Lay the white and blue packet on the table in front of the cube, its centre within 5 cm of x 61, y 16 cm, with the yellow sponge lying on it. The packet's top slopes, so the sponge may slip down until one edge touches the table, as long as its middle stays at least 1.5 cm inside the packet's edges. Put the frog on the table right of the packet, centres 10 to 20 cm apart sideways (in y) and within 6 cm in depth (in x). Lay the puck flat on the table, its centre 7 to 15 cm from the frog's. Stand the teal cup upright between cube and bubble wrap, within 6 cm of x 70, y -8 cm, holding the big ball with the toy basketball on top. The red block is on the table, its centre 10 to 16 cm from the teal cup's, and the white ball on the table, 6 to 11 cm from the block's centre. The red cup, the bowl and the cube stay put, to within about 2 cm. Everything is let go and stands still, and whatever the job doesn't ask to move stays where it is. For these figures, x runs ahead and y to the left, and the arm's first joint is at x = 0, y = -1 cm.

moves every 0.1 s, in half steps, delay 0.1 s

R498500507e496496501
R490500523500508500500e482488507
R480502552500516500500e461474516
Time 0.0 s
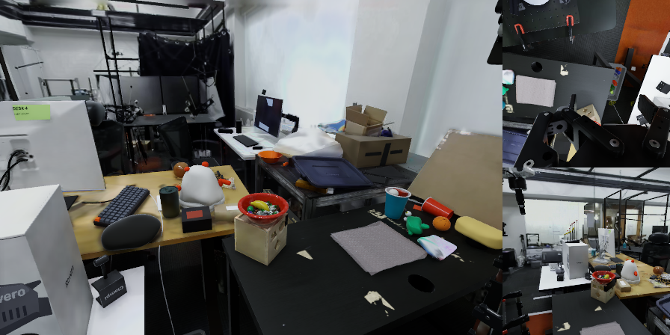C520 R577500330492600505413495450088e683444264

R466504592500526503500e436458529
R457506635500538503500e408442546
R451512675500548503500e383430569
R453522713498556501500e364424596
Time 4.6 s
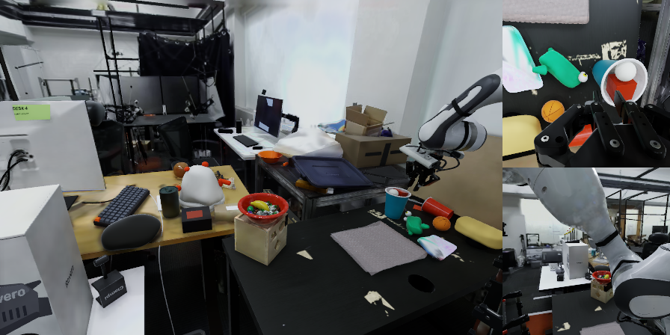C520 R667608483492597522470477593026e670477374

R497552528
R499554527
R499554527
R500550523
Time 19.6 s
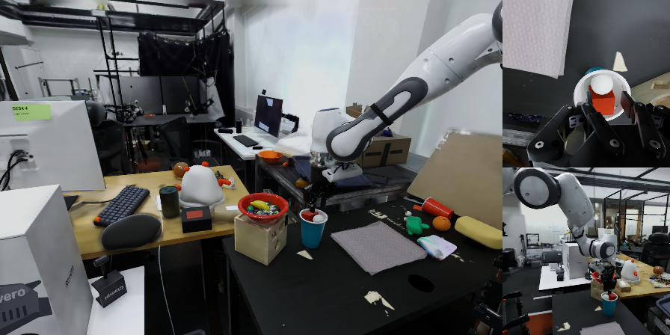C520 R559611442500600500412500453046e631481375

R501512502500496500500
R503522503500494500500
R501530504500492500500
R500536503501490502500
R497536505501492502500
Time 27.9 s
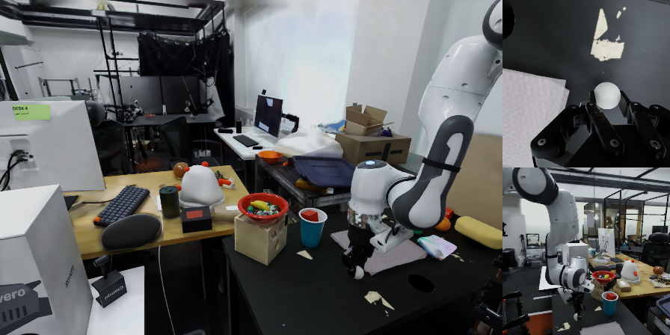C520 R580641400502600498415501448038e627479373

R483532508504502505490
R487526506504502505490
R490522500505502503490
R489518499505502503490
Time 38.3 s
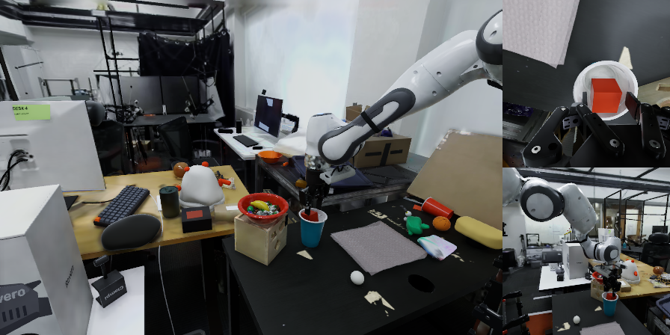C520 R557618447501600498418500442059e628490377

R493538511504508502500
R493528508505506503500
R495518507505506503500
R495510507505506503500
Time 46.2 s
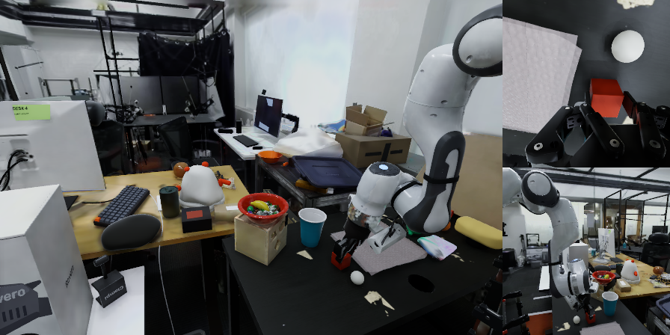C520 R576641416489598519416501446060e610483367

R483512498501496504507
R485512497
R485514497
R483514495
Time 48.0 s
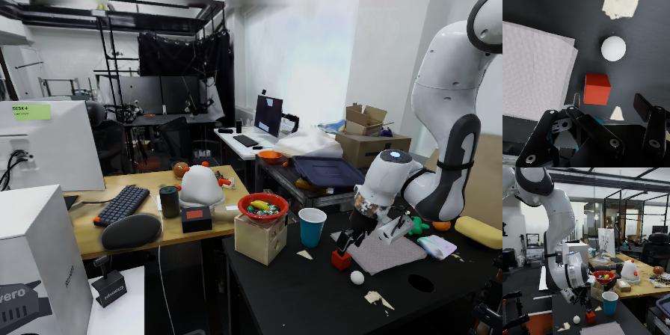C520 R577628412486597520416499445079e612473362

R522396518
R524438504499496496500
R519476485498496494500
R510496477495496494500
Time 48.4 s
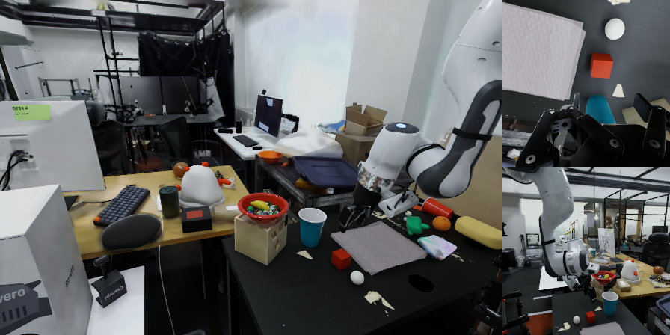C520 R578613417485597521415499447079e629461363

R505500481496496495500
R506498488498496494500
R509496492499496496500
R511496494499496496500
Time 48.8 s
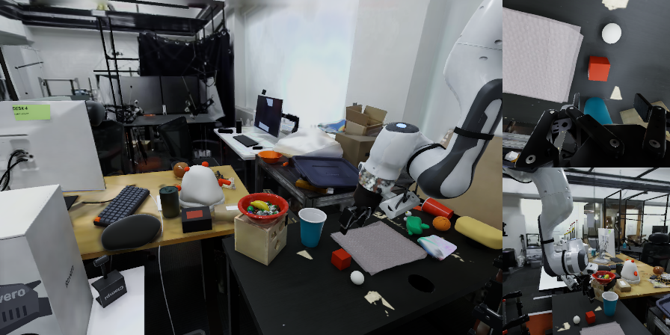C520 R578613415485597520416498446079e630460363

R511496494499496496500
R511496494499496496500
R511496494499496496500
R511496494499496496500
R509496495
R506494495
R505494496
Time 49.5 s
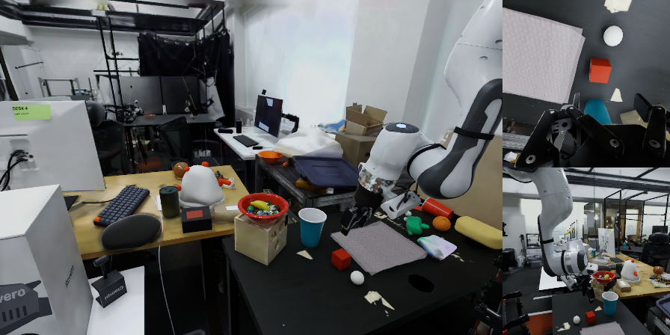C520 R579614415486597520417499445079e630460363

R503494497
R502494499
R502494499
R502496499
R502496499
R502496499
R501496502
R501496502
R500496500
R500496500
R504496505e504498499
R515498521502502496500e507500502
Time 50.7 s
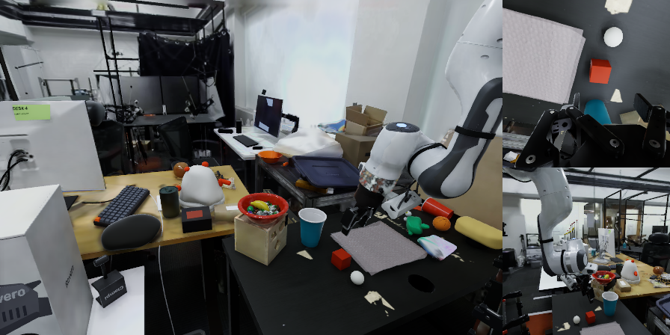C520 R579613414487597519417500445079e631460363

R531502545502504493500e512506508
R549506571504504492500e518512516
R568510600506504488500e524520524
R588516622506504488500e531530532
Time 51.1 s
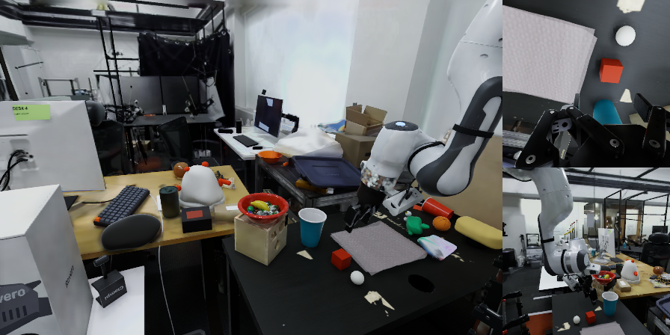C520 R585613420491597520416503446079e632460363

R608524637503506485500e534540539
R625532643502506483500e538550547
R642540645499506483500e540560550
R658544642496506483500e546566550
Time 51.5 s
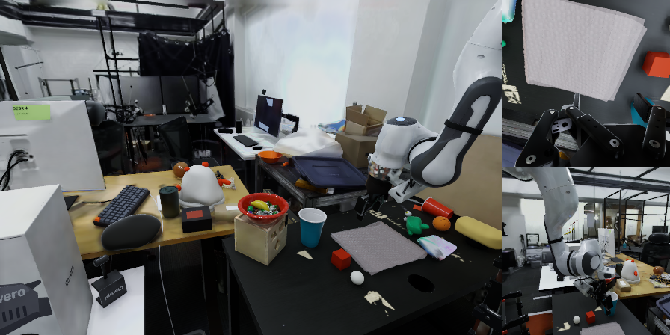C520 R603613438500598522414512450079e639462366

R670546635493506485500e551570551
R680546625492506486500e555572549
R687546611488504489500e558574546
R689546597487504493500e560576542
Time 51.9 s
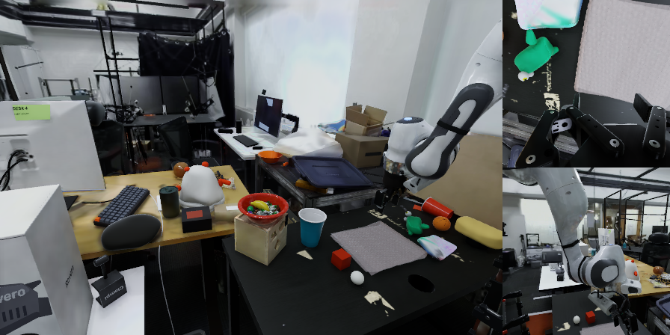C520 R631617455510598517413517453079e647468372

R686546581485502497500e561578538
R678546567484500500500e563578534
R669546557487498503500e562578529
R656544547488498507500e560576526
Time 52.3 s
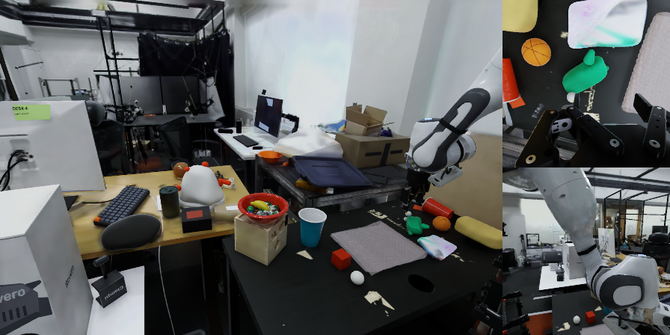C520 R661621463511599508412514454079e657475375

R644542538489498509500e556574522
R629540532490496510500e552572517
R611536529493496511500e545568515
R593534526496496511500e538562513
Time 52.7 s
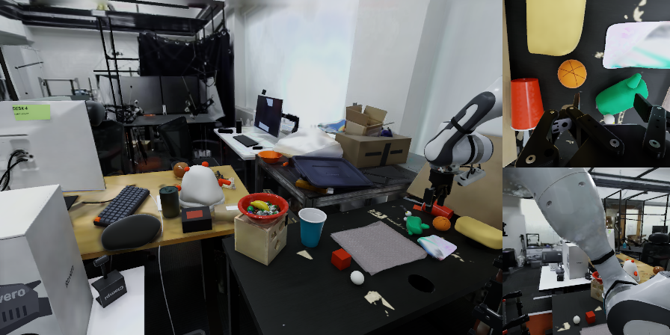C520 R684624465506600501412506453079e667482377

R576530524499496508500e532556510
R557528523501496507500e523550510
R538524521e515542509
R520520522e505534509
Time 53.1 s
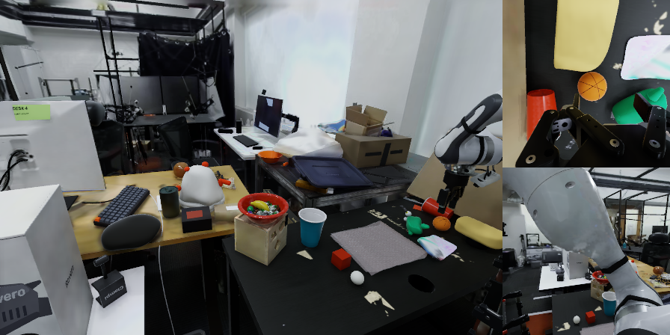C520 R696626465500600499412500452079e672486377

R509516521
R504514520
R504514517
R504514517
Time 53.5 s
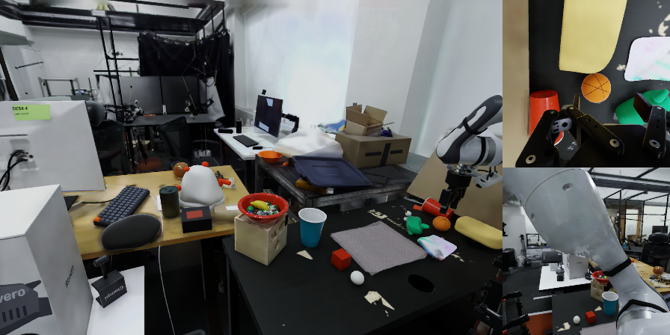C520 R697627466499600499413499451079e673488377

R504514517
R504514517
R504514517
R504514517
R503512516
R502510512
R502506506
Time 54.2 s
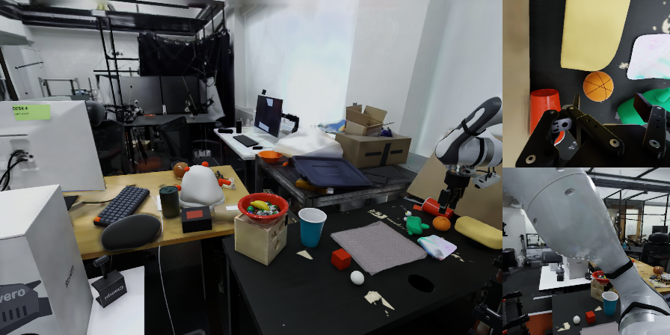C520 R697628467499600500413499451079e673489378

hold
hold
R503496497
R502496496
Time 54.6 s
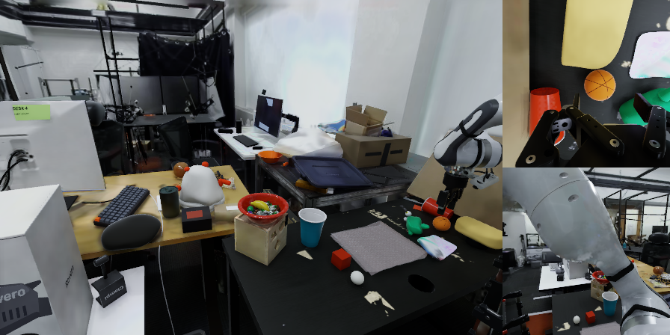C520 R697629468500600500413500451079e673491378

R502496496
R500496497
R499496496
R499496496
R499496496
R499496496
R499496496
R499496496
R499496496
R499496496
R502510506
R506524513
R507540518
R508556519
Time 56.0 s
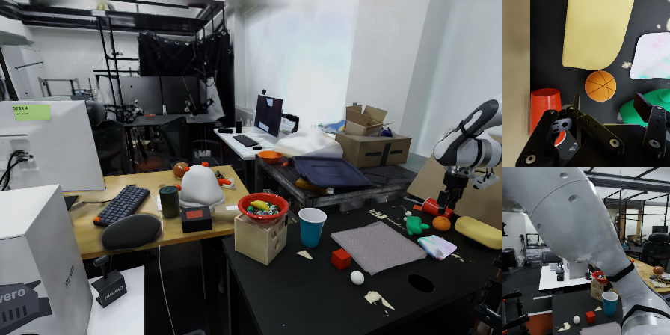C520 R698629468500600500413500451079e673492379

R507568518
R505574516
R503568513
R504560512
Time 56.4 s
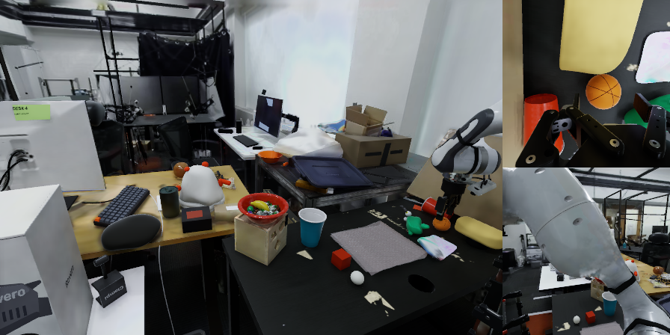C520 R698637468500600499413499451079e673498380

R502542509
R502526506
R503514507504500499460
R503508510506500498460
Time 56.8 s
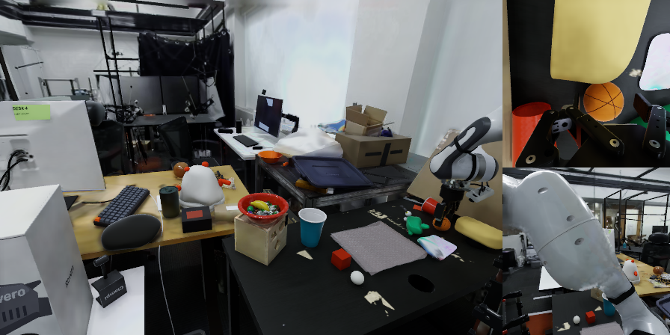C520 R697642467499600497413498451077e673503380

R504508512506500498460
R504508512507500499460
R504508512507500499460
R504508512507500499460
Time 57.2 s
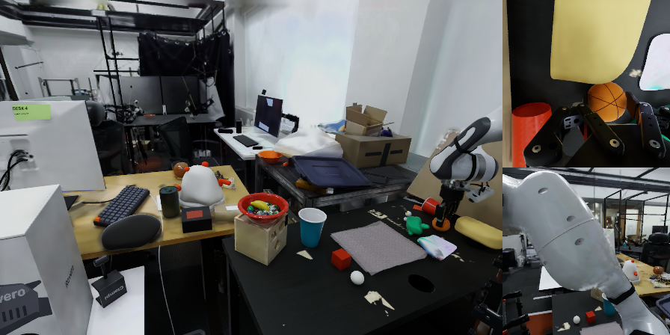C520 R697642467499600497413498451057e673503380

R504508512507500499460
R504508512507500499490
R502508509
R501508504
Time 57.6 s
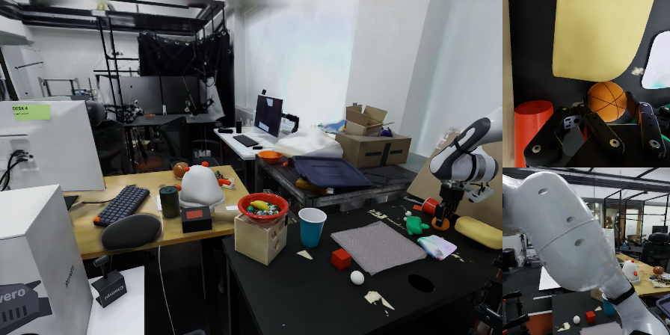C520 R698643469500600499413500451057e673503380

R501508502
R499496496
R497486490
R493470485
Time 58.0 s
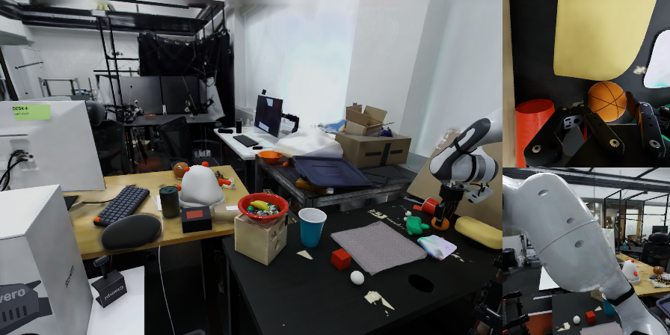C520 R698643469500600500413500451057e673503380

R487454477
R477432472
R468416470
R466402484
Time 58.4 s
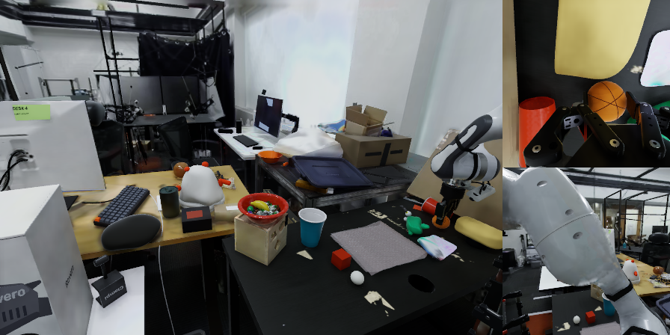C520 R697639468500600501413501451057e673499380

R466394496
R473418496
R480448485494502502490
R486474476491504502490
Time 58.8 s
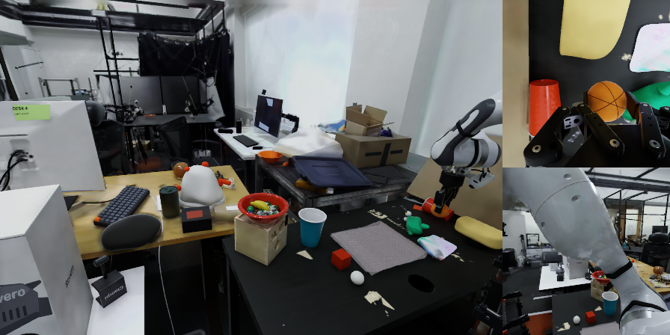C520 R695627471501600504414502450057e671490379

R489488473491504502490
R490492478491504502490
R489490480493504501490
R491488482494504502490
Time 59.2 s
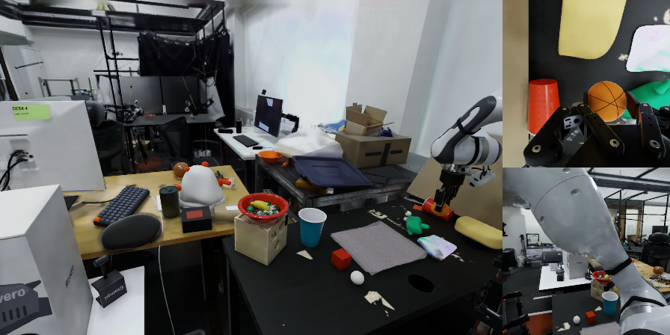C520 R694626470500600503414502449057e671488378

R491488482494504502490
R492488483494504502490
R492488483494504502490
R492486483494504502490
R492486483494504502490
R492486483494504502490
R492486483494504502490
R492486483494504502490
R492488486496504501490
R493488488
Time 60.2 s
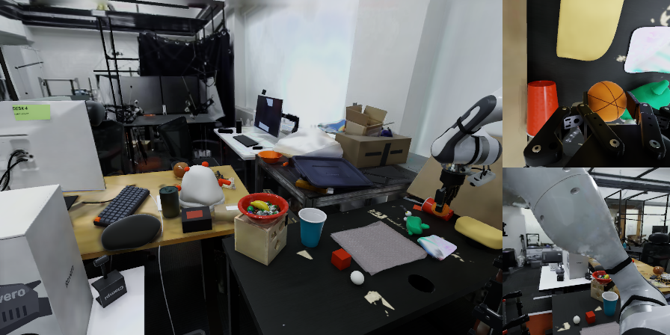C520 R694626469500600501413501450057e671488378

R494492492
R495496494
R496500495
R497500497
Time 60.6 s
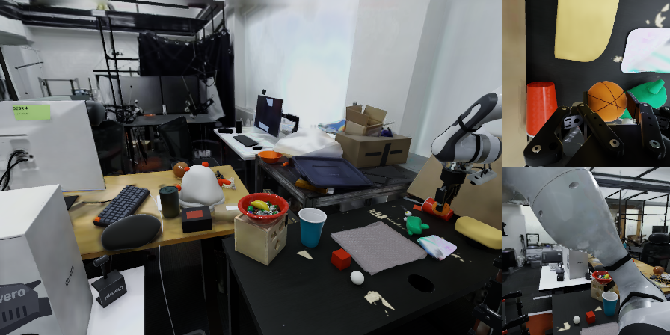C520 R693625468500600501413500451057e671486378

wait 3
R475500484
R452500469
R429488470
R414476477
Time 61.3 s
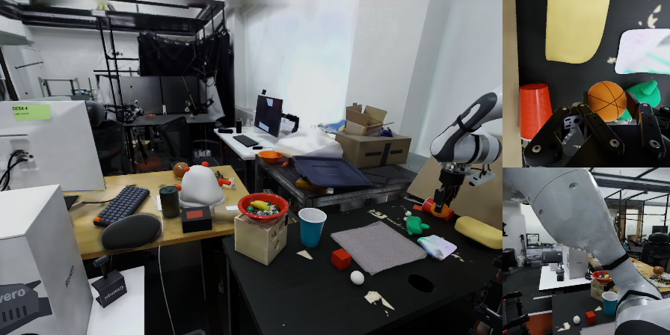C520 R689625466499600499413498451057e669485377

R413468485
R413462488505498496490
R416462488505498496490
R417462490505498496490
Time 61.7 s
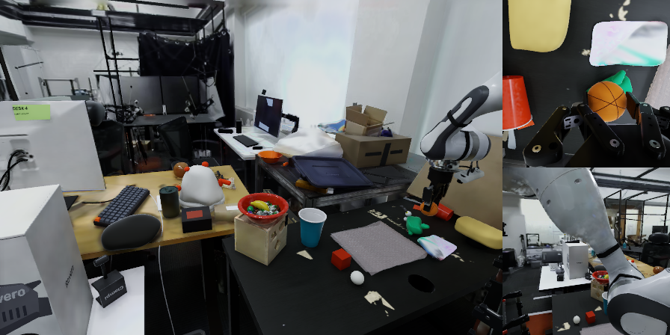C520 R673621463498600498413498451057e663478376

R442472492505498496490
R441474494505498496490
R438474493505498496490
R428472494505498496490
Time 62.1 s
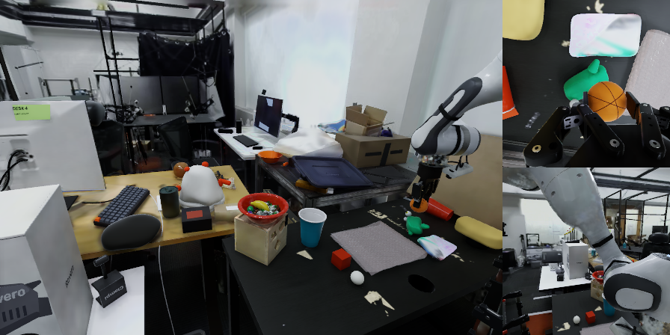C520 R663617461498600497413497450057e658474375

R443478497506498498490
R439476498506498498490
R435476496506498498490
R425474496506500498490
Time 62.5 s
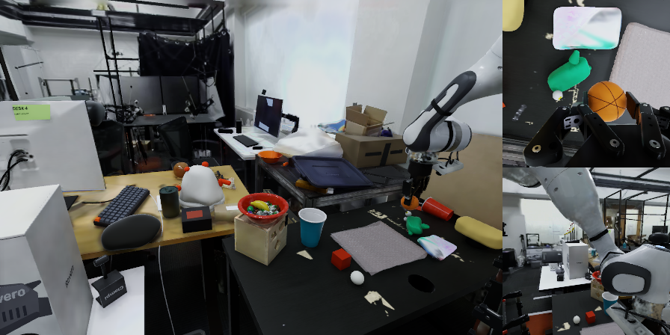C520 R653613460498600497414497450057e653470373

R440478499505500496490
R435478499505498496490
R432476498505498496490
R425476496505498496490
